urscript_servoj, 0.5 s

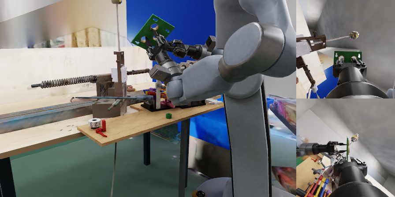R joints -74 39 -13 118 -20 21 25, 339 -5 290, 66 73 19, 50 -61 61, 22. L joints 74 -55 7 -100 -101 -20 63, 356 67 333, 61 -45 65, -69 10 72, 41. Camera -71 926 307, 44 -86 -25, -89 -45 0
servoj([-1.2972, 0.6794, -0.2224, 2.0658, -0.3523, 0.3739, 0.4281]) # right
rq_move(201) # right
servoj([1.2940, -0.9576, 0.1234, -1.7428, -1.7586, -0.3411, 1.0991]) # left
rq_move(153) # left

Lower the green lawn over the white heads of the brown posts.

servoj([-1.2629, 0.7175, -0.2347, 2.0603, -0.3415, 0.3475, 0.3895]) # right
rq_move(209) # right
rq_move(255) # left
